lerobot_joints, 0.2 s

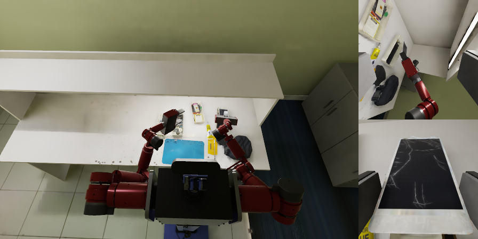R joints 144 -112 67 44 -23 -66 -137, 639 -262 112, 70 -9 -71, -12 -99 0, 70. L joints -101 -120 129 -113 6 71 -81, 520 62 293, 66 -67 -33, 28 -19 94, 78. Camera -160 43 1329, 53 2 -85, 3 -100 -1
{"right_j1.pos": 143.9, "right_j2.pos": -112.2, "right_j3.pos": 67.4, "right_j4.pos": 44.1, "right_j5.pos": -22.8, "right_j6.pos": -65.9, "right_j7.pos": -137.5, "right_grip.pos": 90, "left_j1.pos": -101.1, "left_j2.pos": -120.0, "left_j3.pos": 128.8, "left_j4.pos": -113.5, "left_j5.pos": 5.8, "left_j6.pos": 70.9, "left_j7.pos": -81.2, "left_grip.pos": 100}

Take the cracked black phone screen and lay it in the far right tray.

{"right_j1.pos": 143.2, "right_j2.pos": -112.0, "right_j3.pos": 66.9, "right_j4.pos": 42.5, "right_j5.pos": -23.1, "right_j6.pos": -63.6, "right_j7.pos": -136.4, "right_grip.pos": 75, "left_j1.pos": -101.1, "left_j2.pos": -120.0, "left_j3.pos": 128.8, "left_j4.pos": -113.5, "left_j5.pos": 5.8, "left_j6.pos": 70.9, "left_j7.pos": -81.2, "left_grip.pos": 99}
